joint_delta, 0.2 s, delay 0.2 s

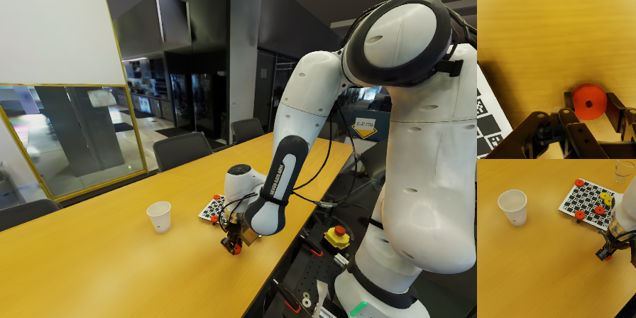R joints 6 14 10 -154 -15 168 29, 382 133 14, 0 0 -100, -1 100 0, 37. Camera 101 452 591, 60 -68 -43, -74 -68 3

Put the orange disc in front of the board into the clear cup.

R461424548489576438435463
